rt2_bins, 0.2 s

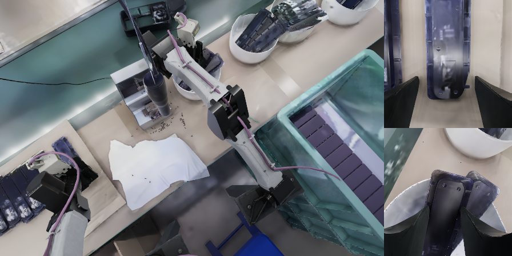R 524 -244 100, 23 -86 -45, -87 -39 30, 41. L 381 321 23, 70 12 -70, 17 -99 0, 72. Camera 153 0 759, 23 -13 -96, -50 -87 0

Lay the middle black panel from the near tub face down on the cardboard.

0 128 128 129 129 126 128 152 128 128 128 128 128 128 38
